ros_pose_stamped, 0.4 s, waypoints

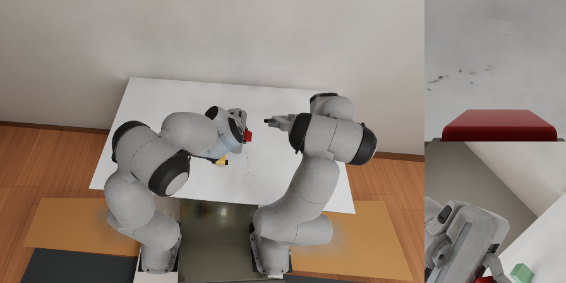R 473 -245 186, 2 100 0, 71 -1 -70, 78. L 424 -135 143, 14 -58 -80, 95 -16 28, 47. Camera -134 26 1067, 49 0 -87, 1 -100 1
right_pose: {position: {x: 0.4729, y: -0.2445, z: 0.1858}, orientation: {x: -0.655, y: -0.266, z: -0.280, w: 0.650}}
right_gripper: {position: 0.0775}
left_pose: {position: {x: 0.4243, y: -0.1351, z: 0.1431}, orientation: {x: 0.752, y: 0.580, z: -0.128, w: 0.286}}
left_gripper: {position: 0.0470}

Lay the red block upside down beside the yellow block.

right_pose: {position: {x: 0.4767, y: -0.2512, z: 0.1757}, orientation: {x: -0.653, y: -0.272, z: -0.269, w: 0.654}}
right_gripper: {position: 0.0778}
left_pose: {position: {x: 0.3759, y: -0.1109, z: 0.1205}, orientation: {x: 0.737, y: 0.662, z: -0.053, w: 0.124}}
left_gripper: {position: 0.0410}
